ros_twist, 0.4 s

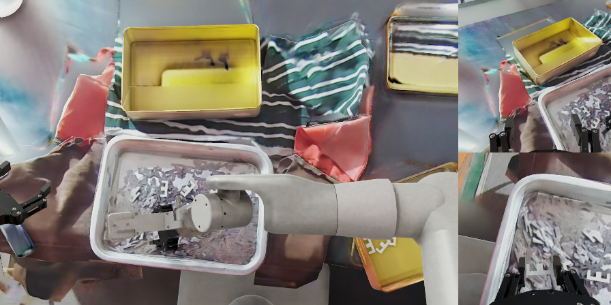R 209 237 65, -14 54 -83, 97 24 -1, 34. L 265 422 276, 76 -33 -56, -39 -92 1, 71. Camera 186 86 1000, 21 2 -98, 8 -100 0

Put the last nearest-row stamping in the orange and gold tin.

right_twist: {linear: {x: 0.002, y: -0.108, z: 0.000}, angular: {x: -0.05, y: -0.03, z: 0.03}}
right_gripper: {position: 0.032}
left_twist: {linear: {x: 0.000, y: 0.000, z: 0.000}, angular: {x: 0.00, y: 0.00, z: 0.00}}
left_gripper: {position: 0.071}
